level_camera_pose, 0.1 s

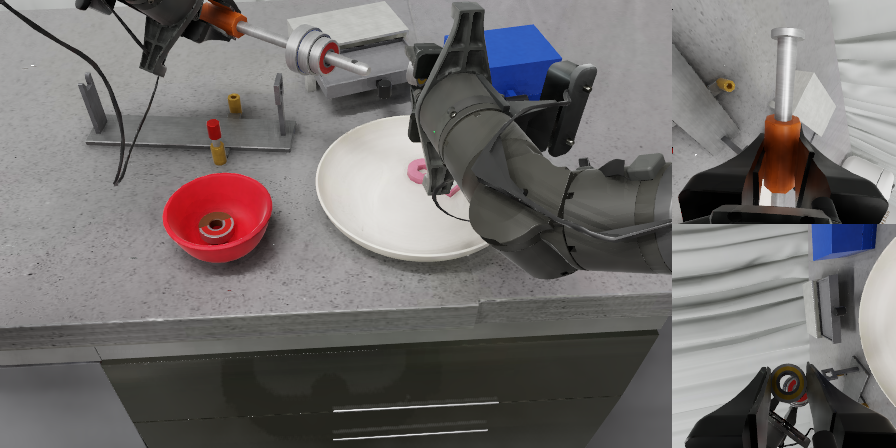R 73 307 481, -19 14 97, -7 99 -16, 29. L -130 333 629, 41 71 58, 41 -71 58, 24. Camera 480, -2 72 69, 100 2 0
R518577370481514597493599484029 L467583407541571558541429558024

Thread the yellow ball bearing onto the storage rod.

R513580372481515597495599483000 L467583407541570558541429558000
